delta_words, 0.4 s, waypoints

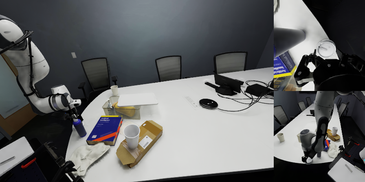R -549 565 607, 1 100 -1, -94 1 33, 87. Camera 590, -5 46 89, 99 11 0

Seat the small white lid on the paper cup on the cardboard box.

R down 12 away 1 tipaway 0 open 1
